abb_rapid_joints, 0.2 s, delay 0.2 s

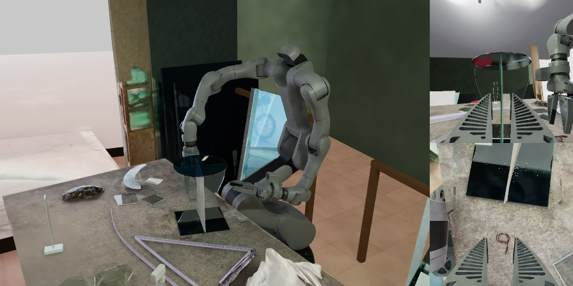R joints 12 -14 -116 -71 47 -41 39, 514 3 54, 0 17 -99, 100 2 0, 57. L joints 94 -8 -14 -51 -18 -79 -39, 378 225 164, 96 -9 27, -9 -100 -1, 39. Camera 1006 1690 959, -32 -88 -34, -94 34 0
T_ROB_R: MoveAbsJ [12.1,-13.9,-115.9,-70.8,47.4,-40.5,38.5], vmax, fine, tool0;
T_ROB_R: g_MoveTo 56.7;
T_ROB_L: MoveAbsJ [94.2,-8.2,-13.9,-51.3,-17.6,-78.6,-38.5], vmax, fine, tool0;
T_ROB_L: g_MoveTo 39.2;

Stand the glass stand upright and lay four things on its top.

T_ROB_R: MoveAbsJ [10.4,-10.5,-115.9,-66.2,47.5,-42.2,38.5], vmax, fine, tool0;
T_ROB_R: g_MoveTo 57.6;
T_ROB_L: g_MoveTo 39.8;
